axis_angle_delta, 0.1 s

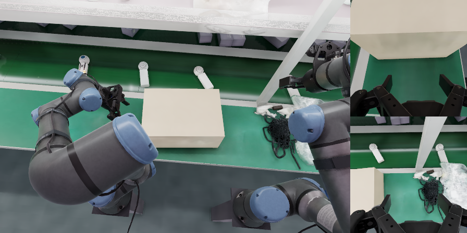R 374 -357 417, 43 1 -90, 1 -100 0, 88. L 368 294 126, 2 -51 -86, -100 -6 1, 88. Camera -91 40 1015, 46 2 -89, 8 -100 2

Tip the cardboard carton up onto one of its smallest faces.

left position: -0.5 -0.7 -1.0; rotation: -0.25 -0.20 -0.95 3.8
